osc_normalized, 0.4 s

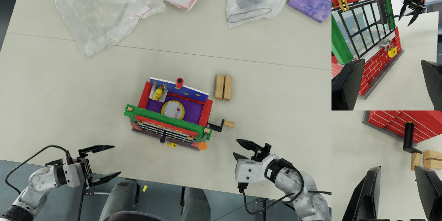R 259 -187 80, 43 64 -63, 81 3 58, 36. L 171 120 118, 43 -90 -3, -88 -42 -23, 60. Camera 141 -16 837, 24 4 -97, 17 -98 0

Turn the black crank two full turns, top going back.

[0.107, -0.025, 0.012, 0.036, 0.398, -0.094, 0.13, 0.000, 0.000, 0.000, 0.000, 0.000, 0.000, -0.45]
